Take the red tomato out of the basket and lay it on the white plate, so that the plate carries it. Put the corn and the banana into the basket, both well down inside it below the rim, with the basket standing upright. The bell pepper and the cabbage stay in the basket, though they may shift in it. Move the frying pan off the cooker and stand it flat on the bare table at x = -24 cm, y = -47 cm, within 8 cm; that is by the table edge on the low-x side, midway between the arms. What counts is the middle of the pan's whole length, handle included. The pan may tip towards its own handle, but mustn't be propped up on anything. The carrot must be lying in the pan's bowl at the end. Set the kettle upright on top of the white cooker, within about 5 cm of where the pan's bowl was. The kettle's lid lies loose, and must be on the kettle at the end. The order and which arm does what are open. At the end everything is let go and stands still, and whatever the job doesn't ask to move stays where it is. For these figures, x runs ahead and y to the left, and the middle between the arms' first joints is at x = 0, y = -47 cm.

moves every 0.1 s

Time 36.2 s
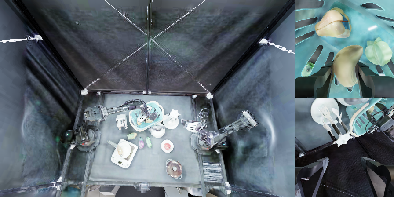C564 R569739328462563568412452495064 L504794339523594475553510584030

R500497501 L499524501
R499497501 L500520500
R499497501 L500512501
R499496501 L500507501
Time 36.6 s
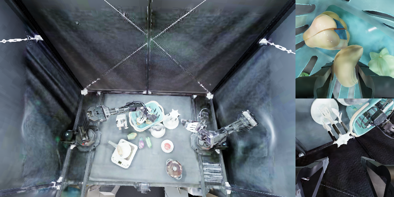C564 R569739328462563568412452495064 L504803339523594475553509584030

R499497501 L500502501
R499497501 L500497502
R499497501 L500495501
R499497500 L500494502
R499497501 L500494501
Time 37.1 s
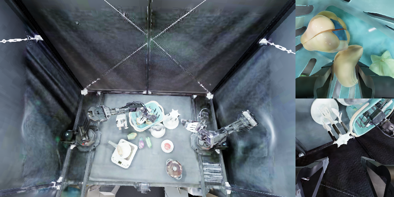C564 R569739328462563568412452495064 L504804339523594475553510584030

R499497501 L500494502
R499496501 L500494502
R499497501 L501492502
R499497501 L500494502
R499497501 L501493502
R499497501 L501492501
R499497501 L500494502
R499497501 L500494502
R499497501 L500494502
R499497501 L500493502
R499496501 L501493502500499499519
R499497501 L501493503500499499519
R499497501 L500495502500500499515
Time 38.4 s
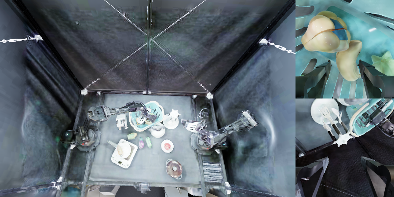C564 R569739328462563568412452495064 L504804339523594474553510584047

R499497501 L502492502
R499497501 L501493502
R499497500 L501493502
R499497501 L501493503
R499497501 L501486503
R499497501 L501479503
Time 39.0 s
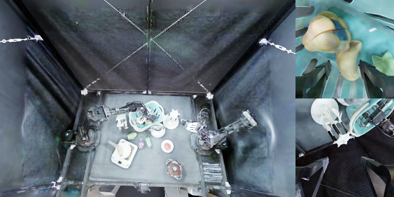C564 R569739328462563568412452495064 L503804338522594474553511584047

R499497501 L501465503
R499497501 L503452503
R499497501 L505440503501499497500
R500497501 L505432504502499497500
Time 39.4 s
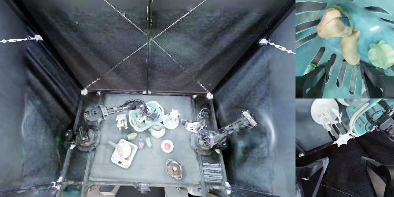C564 R569739328462563568412452495064 L503791338521594473553512584047

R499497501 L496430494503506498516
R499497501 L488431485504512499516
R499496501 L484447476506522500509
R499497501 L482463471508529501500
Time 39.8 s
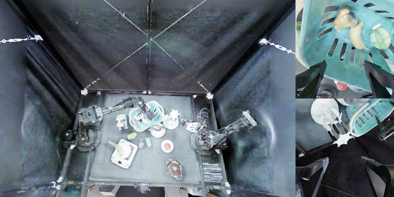C564 R569739328462563568412452495064 L498774335515595474566510574063

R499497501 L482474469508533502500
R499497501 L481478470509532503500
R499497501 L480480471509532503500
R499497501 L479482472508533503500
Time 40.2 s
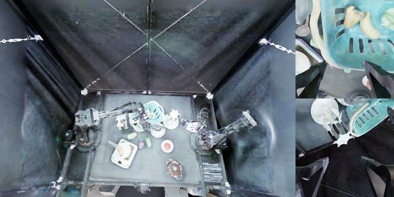C564 R569739328462563568412452495064 L492768326501598480590507542063

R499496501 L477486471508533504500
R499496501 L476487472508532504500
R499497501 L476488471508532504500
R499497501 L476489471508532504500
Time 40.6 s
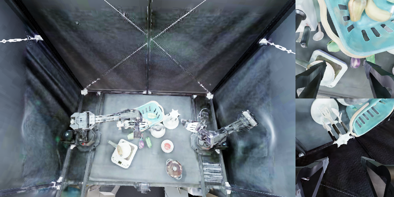C564 R569739328462563568412452495064 L484765317491599490599510504063

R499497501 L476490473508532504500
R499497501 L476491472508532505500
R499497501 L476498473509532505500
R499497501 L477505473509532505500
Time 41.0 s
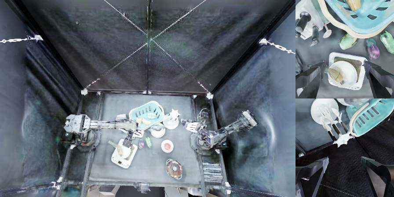C564 R569739328462563568412452495064 L476764308484599505593517466063

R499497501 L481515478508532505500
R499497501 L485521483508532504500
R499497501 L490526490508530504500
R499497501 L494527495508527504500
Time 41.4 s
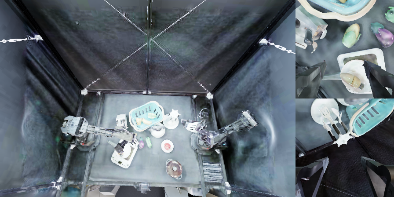C564 R569739328462563568412452495064 L472771302483597520572525436063

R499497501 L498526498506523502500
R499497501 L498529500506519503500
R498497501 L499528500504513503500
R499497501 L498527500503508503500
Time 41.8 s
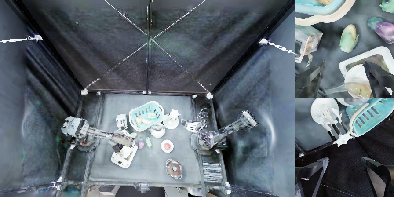C564 R569739328462563568412452495064 L472780302487595527558530424063

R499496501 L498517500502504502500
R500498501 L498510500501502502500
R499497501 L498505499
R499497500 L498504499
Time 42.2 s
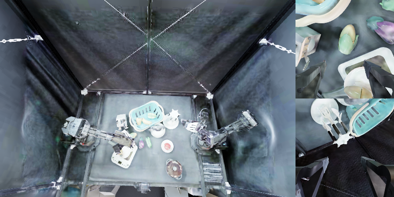C564 R569739328462563568412452495064 L472782302487595527557530423063

R499497501 L497505499
R499498501 L498504499
R499497501 L498503499
R499498501 L498504500
R500497501 L498503499
R499497501 L498503499
R499497501 L499503499
R499496501 L498504499
R499497501 L498503499
R500498501 L498504500
R499497501 L498503499
R499496501 L498503499
R499497500 L500509502
R499497501 L504516505
R499496501 L505527510
R499497501 L506534514
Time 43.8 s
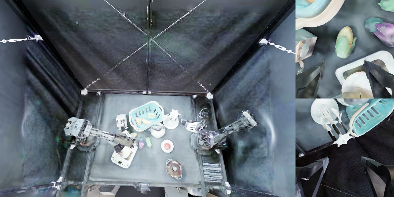C564 R569739328462563568412452495064 L474787303488595527555530422063

R499497501 L504539517
R499497500 L501538517
R499497501 L500533514
R499497501 L498530512
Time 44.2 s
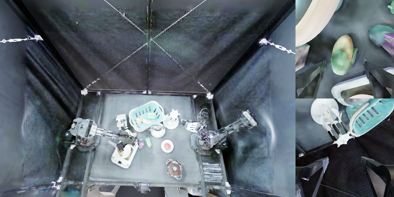C564 R569739328462563568412452495064 L475799308488595527555530422063

R498496501 L496524511
R499496501 L495520508
R499497501 L496514506
R499497501 L496512506
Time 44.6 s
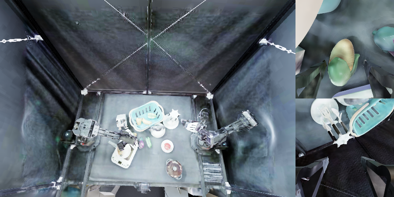C564 R569739328462563568412452495064 L475804309488595528555530422063

R500498501 L496508505502500501460
R499497501 L495506504502499502460
R499497501 L496504503501500502460
R499497501 L496503503501500502460
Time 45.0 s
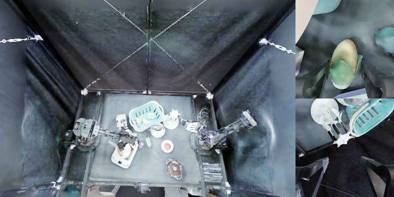C564 R569739328462563568412452495064 L475805310488595528555530422047

R499498501 L498504502501500501460
R499497501 L496504503501500502460
R499497501 L497497501
R500497501 L497490499
R499497501 L498477497
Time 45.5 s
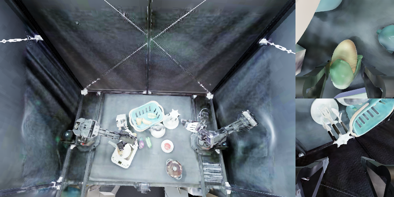C564 R569739328462563568412452495064 L474804310486595528555532423047

R499497501 L502464493
R499497501 L502452486500497498490
R499497501 L501447478499494497490
R499497500 L500450477499490496490
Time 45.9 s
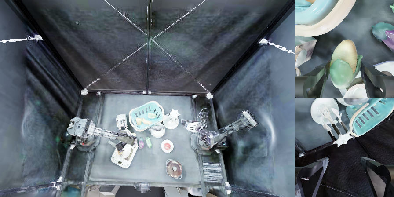C564 R569739328462563568412452495064 L474790306485595527560531426047

R500498501 L500456479498486495490
R499497501 L500465485498487496490
R499497501 L501472489498489496490
R499497501 L502483492499495497490
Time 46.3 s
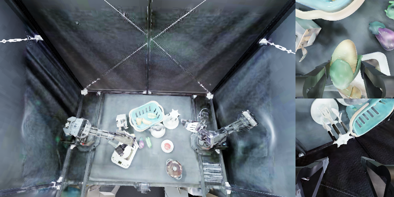C564 R569738328462563568412452495064 L473780301485596523571527435047

R499497501 L502490495
R499497500 L501493496
R499497501 L502494497
R499497501 L502494497
R499497501 L502495497
R499497501 L502495497
R499497501 L502495497
R499497501 L502495497
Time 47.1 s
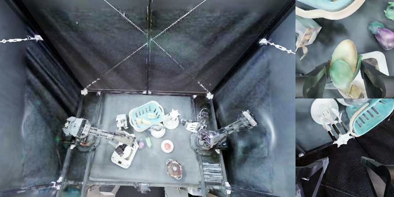C564 R569738328462563568412452495064 L473779301485596522572526436047

R499496501 L502495497
R499497501 L501496498
R499497501 L501496498
R499497501 L501496498
R499497501 L501496499
R499498501 L501496499
R499497501 L501496498
R499497501 L502497499
R500497502 L501497499
R499497501 L502497499
R499497501 L501498501
R499497501 L501497500
R499497500 L501497500
R499497501 L501497499
R500497501 L501497500
R499497501 L501498499
R499497501 L501497500
R499497501 L501498499
R499497501 L501498499
R499497501 L501498500
R499497501 L501497500
R500497501 L501498500
R500497501 L501498500
R499497501
R499497501
R499497501
